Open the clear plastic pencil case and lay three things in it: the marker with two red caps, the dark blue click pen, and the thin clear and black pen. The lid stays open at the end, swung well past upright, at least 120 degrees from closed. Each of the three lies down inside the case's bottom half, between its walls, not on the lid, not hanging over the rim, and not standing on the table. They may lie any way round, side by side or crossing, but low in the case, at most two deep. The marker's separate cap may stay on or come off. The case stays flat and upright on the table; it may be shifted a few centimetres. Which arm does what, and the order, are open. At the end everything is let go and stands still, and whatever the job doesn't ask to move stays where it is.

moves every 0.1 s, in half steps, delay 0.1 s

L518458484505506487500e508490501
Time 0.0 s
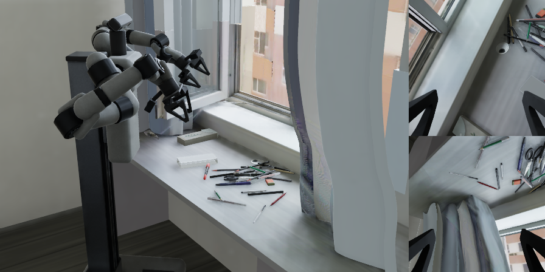C520 R487627630554584498508497600090e398621595 L500625749577563490457540419089e391580789

L548368445512522459500e522466502
L560294399517538436500e534446498
L535326398516534446500e530452497
L506444443506516483500e518478498
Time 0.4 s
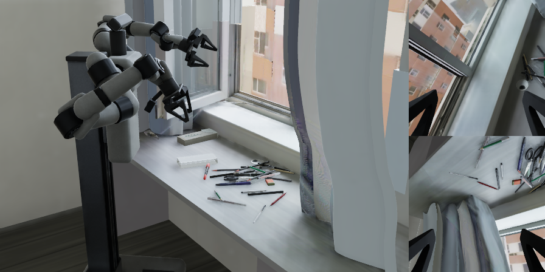C520 R487627630554584498508497600090e398621595 L509596737591537481461560430089e394575789

L501496486
L502496502
hold
hold
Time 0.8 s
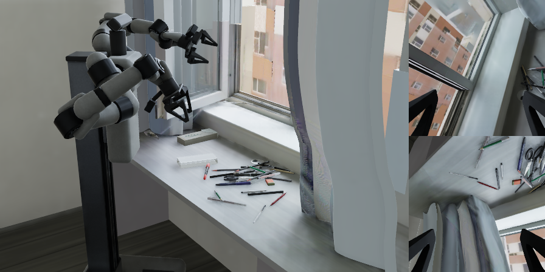C520 R487627630554584498508497600090e399621595 L509593732591535477460562433089e396572789

hold
Re500500500
R504502496502502500500e500502500
R507502491504504500500e502504500
R511506487504506502500e502504500
R516502482506508499500e504506500
R520504478508512499500e506508499
R521504474510514499500e506512499
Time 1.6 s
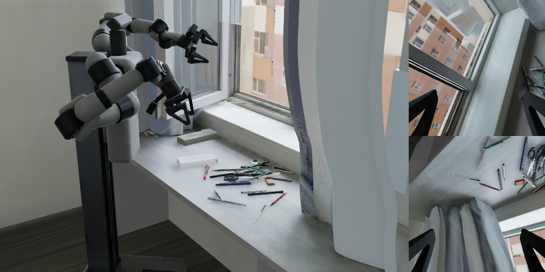C520 R489629627552585498512494599090e399622595 L509593732591535477460562433089e396572789

R523506471512514499500e506512499
R527508469514514499500e508514499
R531510469514516501500e512514499
R533514468516516500500e514516499
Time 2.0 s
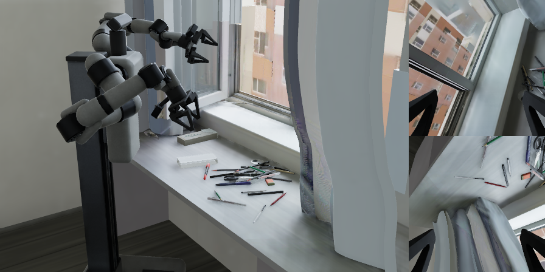C520 R493632622551586500522487597090e400624595 L509593732591534477460562433089e396572789

R535514468516516498500e514518499
R535518470518518500500e514520501
R537520474518516500500e518520500
R540524476518516500500e522522500
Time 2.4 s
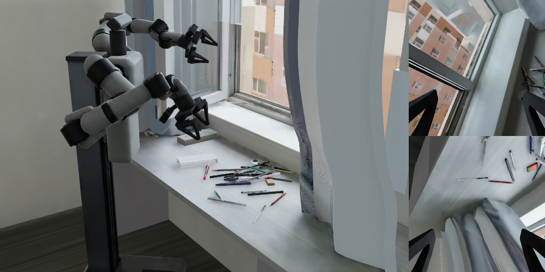C520 R500637616550587505532477592090e403628594 L509593732591534477460562433089e396572789

R542528481518516502500e524524501
R543530489518514502500e528524503
R546530497518512500500e530522503
R549532505520510502500e533522505
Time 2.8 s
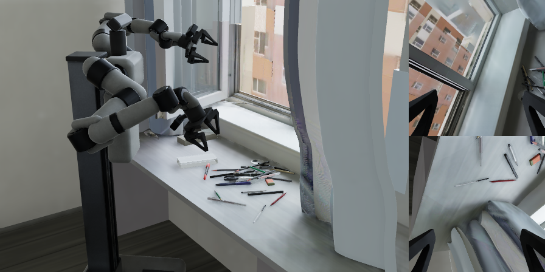C520 R508645613547587511542467585090e408632595 L509593732591534477460562433089e396572789

R550534515521508504500e537522506
R553532525518508502500e541522508
R554532536516504502500e543520509
R553534549516502502500e545518509
